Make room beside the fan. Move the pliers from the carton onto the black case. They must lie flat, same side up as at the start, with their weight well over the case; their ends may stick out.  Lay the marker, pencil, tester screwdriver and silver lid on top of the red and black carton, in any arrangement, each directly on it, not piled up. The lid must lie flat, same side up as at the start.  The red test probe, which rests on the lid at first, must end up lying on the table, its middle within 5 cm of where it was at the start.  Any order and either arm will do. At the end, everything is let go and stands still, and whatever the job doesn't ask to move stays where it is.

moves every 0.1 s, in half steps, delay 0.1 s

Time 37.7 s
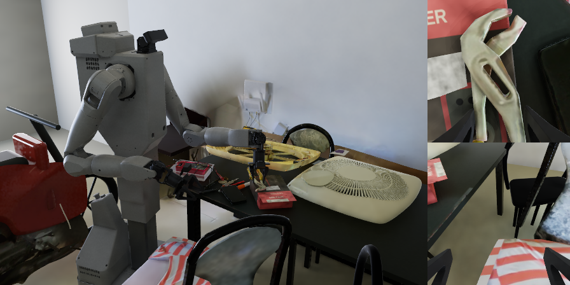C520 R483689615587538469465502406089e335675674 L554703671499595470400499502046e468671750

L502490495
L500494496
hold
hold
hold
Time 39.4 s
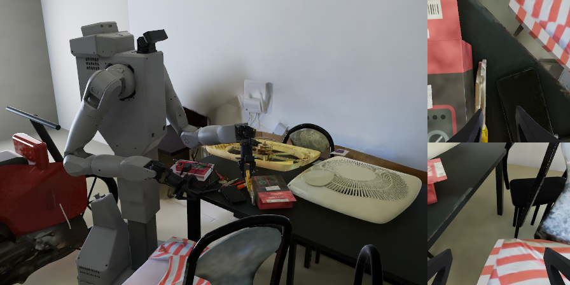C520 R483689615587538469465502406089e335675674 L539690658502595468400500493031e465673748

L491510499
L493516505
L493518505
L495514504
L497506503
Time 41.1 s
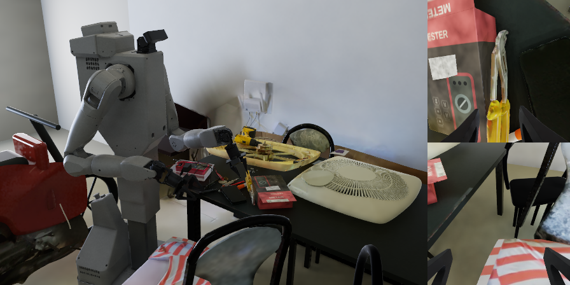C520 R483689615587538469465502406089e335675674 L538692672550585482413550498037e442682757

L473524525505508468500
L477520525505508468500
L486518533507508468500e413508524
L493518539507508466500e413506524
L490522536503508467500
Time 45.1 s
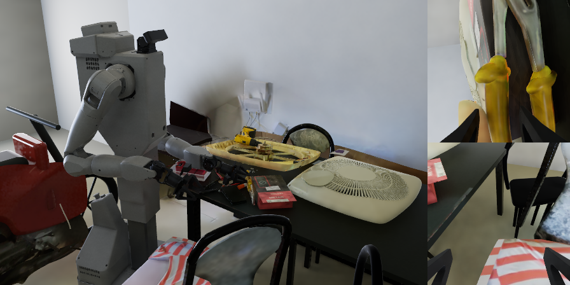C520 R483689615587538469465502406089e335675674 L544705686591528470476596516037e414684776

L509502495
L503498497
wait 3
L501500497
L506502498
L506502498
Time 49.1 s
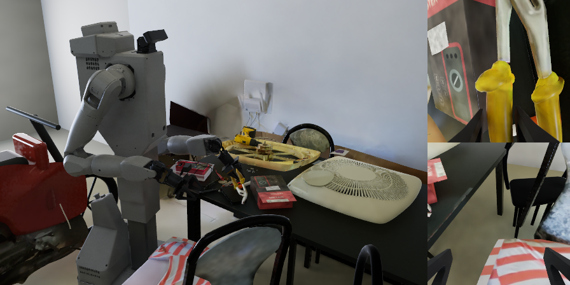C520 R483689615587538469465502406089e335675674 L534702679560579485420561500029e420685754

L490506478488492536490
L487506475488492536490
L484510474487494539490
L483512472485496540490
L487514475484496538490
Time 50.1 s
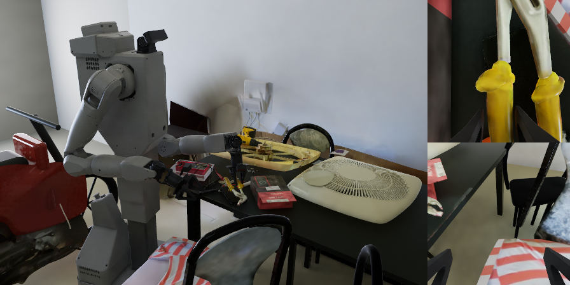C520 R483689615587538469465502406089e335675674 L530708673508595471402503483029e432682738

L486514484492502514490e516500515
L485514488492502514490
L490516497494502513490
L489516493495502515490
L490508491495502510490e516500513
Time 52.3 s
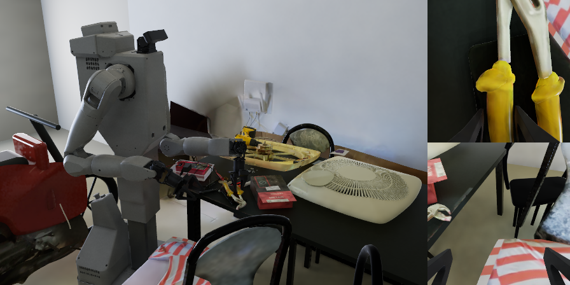C520 R483689615587538469465502406089e335675674 L528715670496593463402489484029e437681740

L503508509502500499514
L500502504500500500511
L500506506
L498510507
L498512507
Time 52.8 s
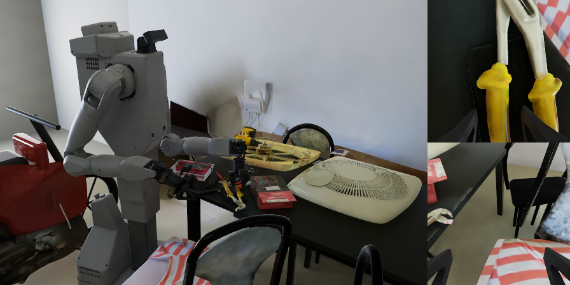C520 R483689615587538469465502406089e335675674 L529715670496593463402490484041e438681742

L498510507
L500506504
L500504504
L499504503
hold
L499480503
L500458500
L505450509506514493500
L509454514512528487500
L515458524513532484500
L521464533513532484500
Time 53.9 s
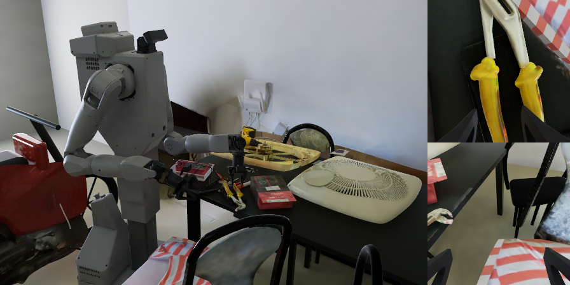C520 R483689615587538469465502406089e335675674 L528707672495595469400495499041e443681748

L518472536513532483500
L518478538513532483500
L514486538511532483500e541490572
L515490539508534482500e545486581
L520492548508534480500e537486584
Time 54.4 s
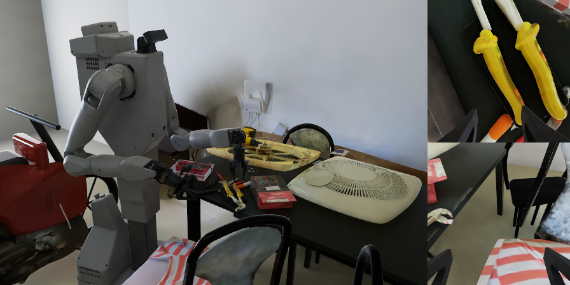C520 R483689615587538469465502406089e335675674 L530704679501598478403506525041e450680758

L521496550508532480500
L518500542506532481500
L512504538504534482500e521482573
L504514533505534483500e520480578
L508520540506534481500
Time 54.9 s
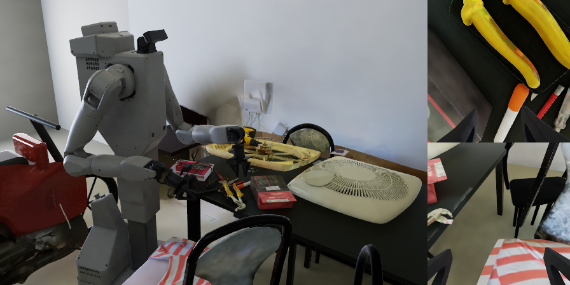C520 R483689615587538469465502406089e335675674 L533704689512597480420521556041e455676777

L513520536501532480500
L505524526500532483500
L499520515501520491500e504486541
L496520508502506499500e506490523
L501518502
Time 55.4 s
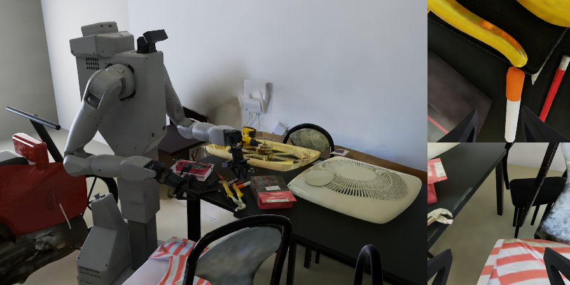C520 R483689615587538469465502406089e335675674 L535709695519596478435529571041e456673789

L506514498
L503510497
L501510497
L499512498
L499514496
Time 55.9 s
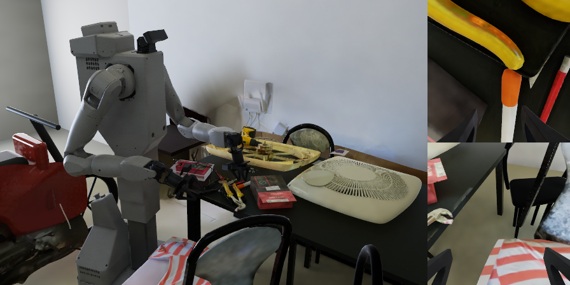C520 R483689615587538469465502406089e335675674 L536713696520596479435529570041e456673790

L497514497
L497508497
L496502495
L498500494
L498500494
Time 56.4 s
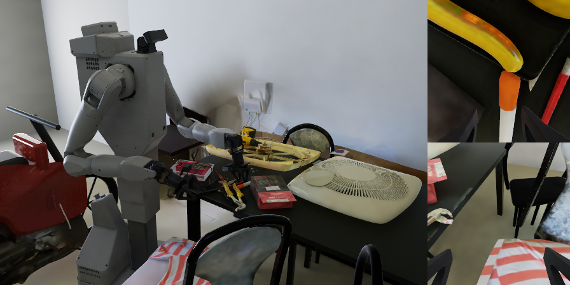C520 R483689615587538469465502406089e335675674 L536715696519596479435529570041e456673790

L498500494
L498500494
hold
hold
hold
hold
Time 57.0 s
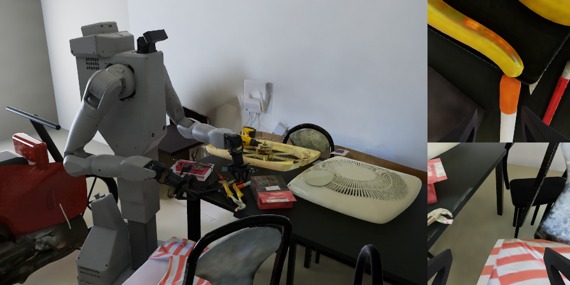C520 R483689615587538469465502406089e335675674 L536715695519596478435529570041e456673790

L503502509499502498492
L507506519499504498492
L505506519
L501514515
L500518506
L500518504
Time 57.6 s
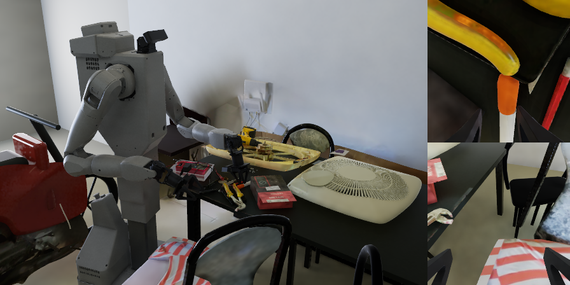C520 R483689615587538469465502406089e335675674 L536716696520595477437530572033e455673791

L500518504
L500518504
L500516504
L500514504
L499508503501500502476
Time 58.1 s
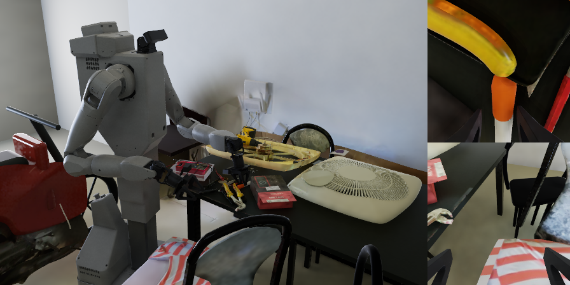C520 R483689615587538469465502406089e335675674 L537720697520595477436530571033e455673791

L497504503501500502476
L499502503500500500488
L499502503500500500490
L499502503500500500490
L499502503500500500490
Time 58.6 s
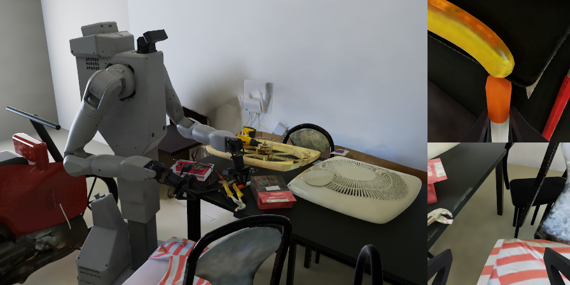C520 R483689615587538469465502406089e335675674 L537720697520595477437530571019e455673791

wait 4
L504498505
L510494509
L509450507
L504408500
L512378493504504500490
L524370483507508502490
L543384454508512504490
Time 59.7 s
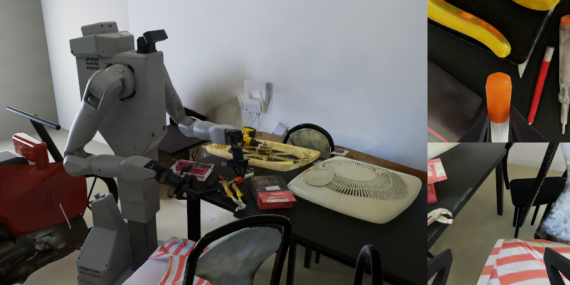C520 R483689615587538469465502406089e335675674 L535707698515597481438524574019e459671790

L554402431506512504490e609456436
L558436421506510504490e605452432
L552458415507510506490e595452427
L562468420508510504490e588452421
L549472442504506500490e568458447
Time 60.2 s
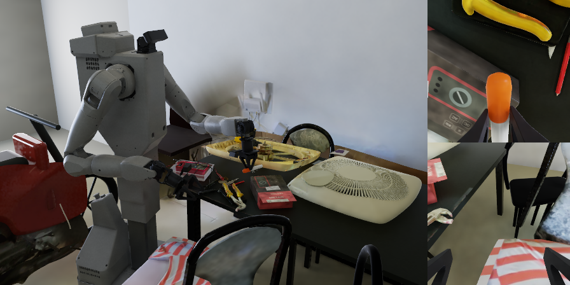C520 R483689615587538469465502406089e335675674 L545693686509599486443516580019e478663779

L546474440504506500490e561460446
L546482438505506502490
L550488435508506504490
L529484447503506501490
L526488443503506501490e542458457
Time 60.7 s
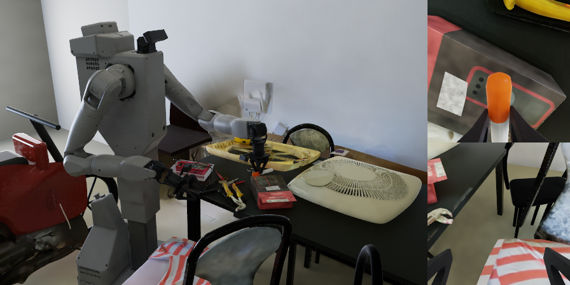C520 R483689615587538469465502406089e335675674 L555691673505600492447509584019e490655764

L534500441505508502490e546450447
L554504439507506502490
L545486454
L527490447502506499490
L524512455505508502490e522462445
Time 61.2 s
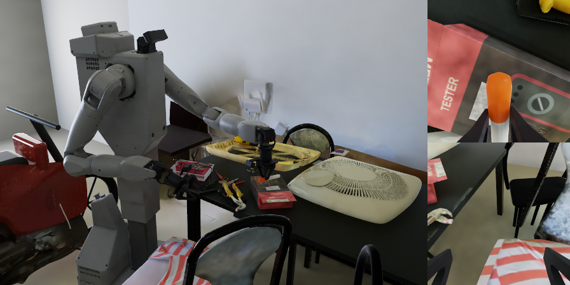C520 R483689615587538469465502406089e335675674 L562693660501600496452504588019e497647750

L526522461505504502490e521462447
L524508466503504501490
L522498468
L516492475501502497490
L507500485
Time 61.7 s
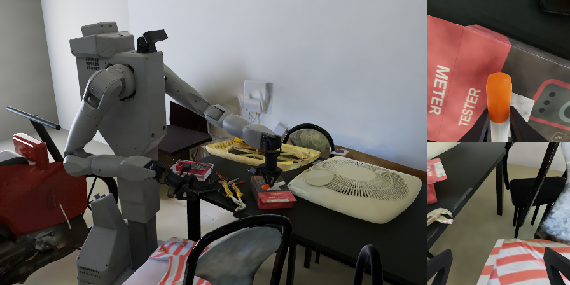C520 R483689615587538469465502406089e335675674 L565700654499600500455500589019e499642740

L505506492
L505510496e509488501
L504510499e510486505
L508500499
L510496498
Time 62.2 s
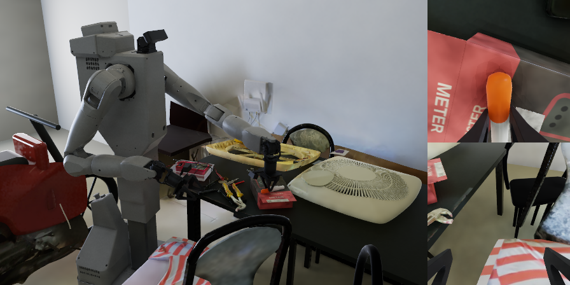C520 R483689615587538469465502406089e335675674 L564704652499600501458499591019e500641738

L510500498
L506500498498498501515
L506496498500498500515
L506496500499498498511
L506492498
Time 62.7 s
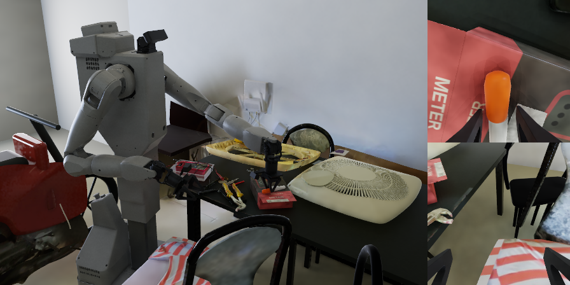C520 R483689615587538469465502406089e335675674 L565705653499600501456499590032e500640738

L504494499
L503492497
L504496499
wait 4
L502476499
L499454498
L487454524
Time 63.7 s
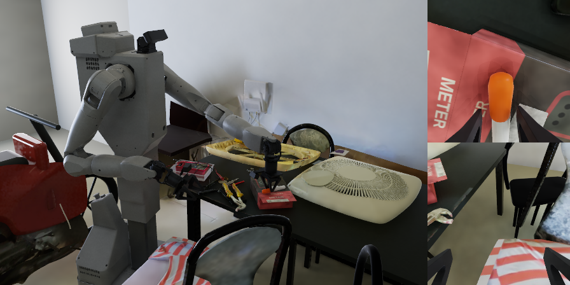C520 R483689615587538469465502406089e335675674 L564701652500600500457499590032e500640741

L479466553500496500500
L471484577503494501500
L479508563503494503500e508504574
L472514557501496502490e506500574
L472502564502496499490
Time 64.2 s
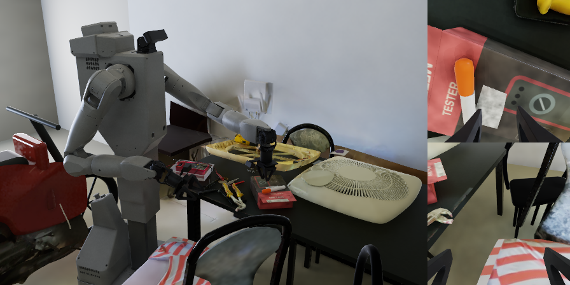C520 R483689615587538469465502406089e335675674 L560695663499600500453500588030e502641754

L465494568500496500495
L474502552
L473512561503496501500e500492570
L465512566503494501500e500488581
L463502573
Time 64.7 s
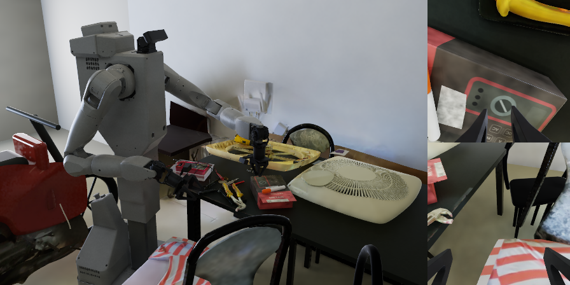C520 R483689615587538469465502406089e335675674 L550695676499600500451500587022e501641772

L481500558
L477504558500494500500
L463510563501494502500e491484574
L455512568501496502500e489480581
L477506560
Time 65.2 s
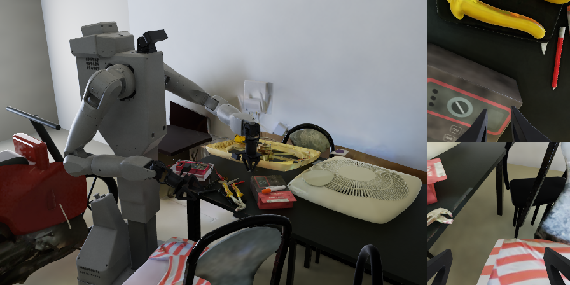C520 R483689615587538469465502406089e335675674 L543695687499600499448501585022e499640787

L485512557502496499500
L474524557500494500500
L460536564
L467532550e486488548
L477544547503496503500e487490539
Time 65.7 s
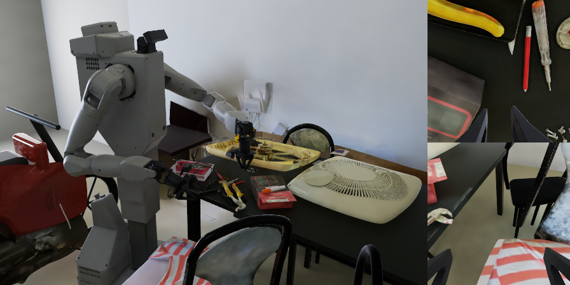C520 R483689615587538469465502406089e335675674 L537698700500600498445501584022e495638800

L486544537502494499500
L488540532
L480540527501498502500
L484534525
L493530515
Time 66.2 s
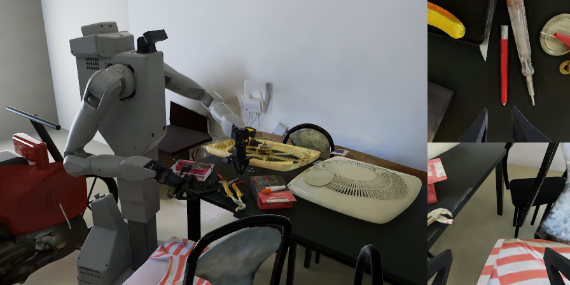C520 R483689615587538469465502406089e335675674 L533708707500600499443501582022e492638807

L498526507
L498526505
L495524504
L494522502
L496520501
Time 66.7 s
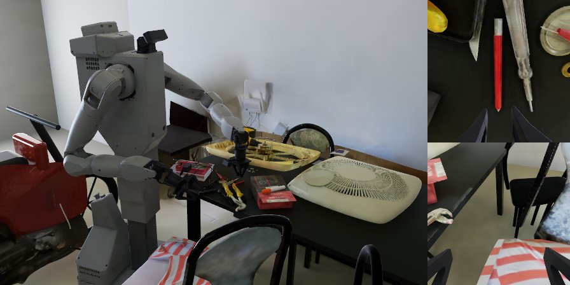C520 R483689615587538469465502406089e335675674 L534713710500600500441500581022e491639807

L496520500
L494518500
L494514500
L494508500
L496506500
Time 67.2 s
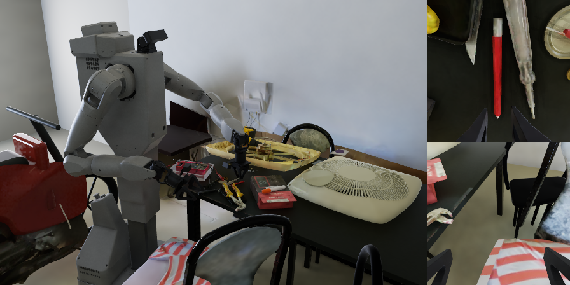C520 R483689615587538469465502406089e335675674 L534715710500600500441500581022e490640807

L496506500
L496506500
L496504501
L496504500
L498504501
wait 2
